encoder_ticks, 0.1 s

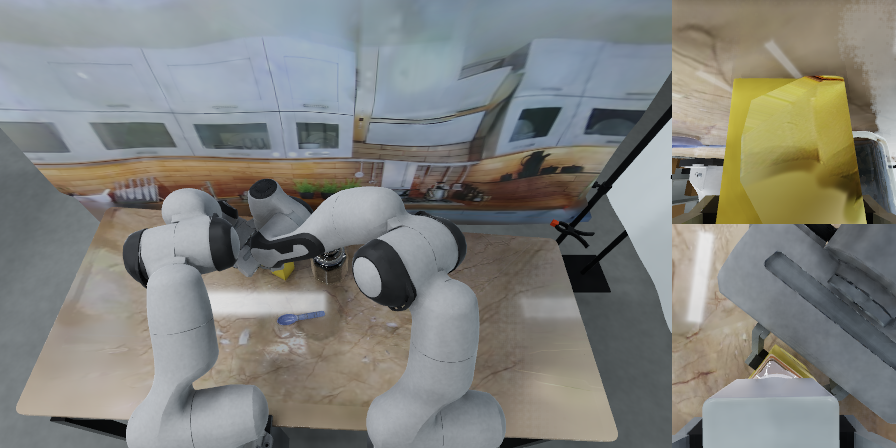R joints 2 32 36 -112 -27 136 0, 499 142 153, 1 0 -100, 99 15 1, 53. L joints 9 49 0 -99 -47 89 21, 505 150 66, -46 -82 -34, 87 -49 0, 53. Camera -117 -39 1191, 56 0 -83, 0 -100 0
2074,2415,2456,777,1740,3598,2047,53,2150,2606,2051,920,1513,3059,2285,53

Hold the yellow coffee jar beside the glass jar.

2058,2402,2476,784,1753,3566,2013,12,2151,2609,2051,923,1514,3058,2284,12
